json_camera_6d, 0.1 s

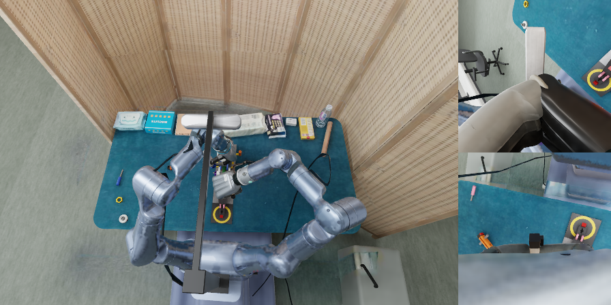R 17 157 958, 37 50 78, -92 33 23, 11, tips -8 105 111, -23 113 142, -29 85 92, -45 83 82, -60 78 70. L -63 52 1012, -62 63 47, 61 2 79, 18, tips -3 95 111, 16 112 142, 19 65 66, 34 65 59, 50 71 53. Camera 1322, 0 -46 -89
{"right": {"position": [0.017, 0.157, 0.958], "rotation": [0.143, 0.803, -0.579, -0.916, 0.328, 0.228], "gripper": 0.011, "thumb": [-0.008, 0.105, 0.111], "index": [-0.023, 0.113, 0.142], "middle": [-0.029, 0.085, 0.092], "ring": [-0.045, 0.083, 0.082], "little": [-0.060, 0.078, 0.070]}, "left": {"position": [-0.063, 0.052, 1.012], "rotation": [-0.488, -0.780, 0.392, 0.611, 0.015, 0.792], "gripper": 0.018, "thumb": [-0.003, 0.095, 0.111], "index": [0.016, 0.112, 0.142], "middle": [0.019, 0.065, 0.066], "ring": [0.034, 0.065, 0.059], "little": [0.050, 0.071, 0.053]}}

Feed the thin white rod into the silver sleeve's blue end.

{"right": {"position": [0.011, 0.153, 0.958], "rotation": [0.255, 0.843, -0.474, -0.880, 0.406, 0.249], "gripper": 0.000, "thumb": [-0.008, 0.105, 0.111], "index": [-0.023, 0.113, 0.142], "middle": [-0.029, 0.085, 0.092], "ring": [-0.045, 0.083, 0.082], "little": [-0.060, 0.078, 0.070]}, "left": {"position": [-0.064, 0.052, 1.012], "rotation": [-0.488, -0.781, 0.390, 0.610, 0.014, 0.792], "gripper": 0.000, "thumb": [-0.003, 0.095, 0.111], "index": [0.016, 0.111, 0.141], "middle": [0.019, 0.065, 0.066], "ring": [0.034, 0.065, 0.059], "little": [0.050, 0.071, 0.053]}}
